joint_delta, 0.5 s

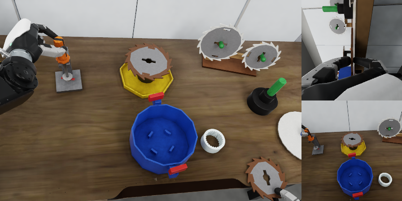R joints 39 -64 27 -40 124 -12 -32, 178 -309 7, 97 23 0, 0 1 -100, 3, tips -5 132 176, -4 153 173, -14 122 115, -33 124 111, -52 127 109. L joints -64 59 -98 5 -76 8 36, 596 270 189, 38 -73 -57, 91 42 8, 24, tips 9 121 179, 8 164 176, 17 124 114, 36 124 110, 55 128 108. Camera 84 181 724, 50 -20 -84, -16 -98 14

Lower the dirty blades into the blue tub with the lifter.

R500500500500500500500497i500500500m500500500 L470540500424483528528476t500500500i500500500l500500500
